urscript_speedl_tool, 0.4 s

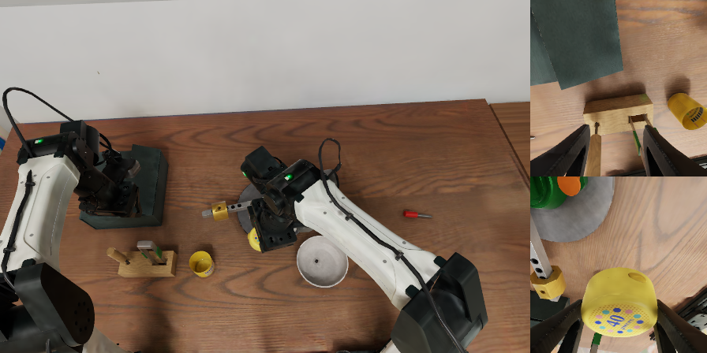R -10 654 213, -28 96 -6, 31 3 -95, 53. L -311 650 270, 12 99 1, 99 -12 -10, 43. Camera 819, -1 88 48, 100 1 0

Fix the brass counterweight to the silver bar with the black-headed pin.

speedl(in_tool([-0.136, -0.030, 0.050, -0.03, 0.01, -0.38]), a=5) # right
rq_move(134) # right
speedl(in_tool([-0.023, -0.065, -0.006, -0.02, -0.05, -0.46]), a=5) # left
rq_move(137) # left
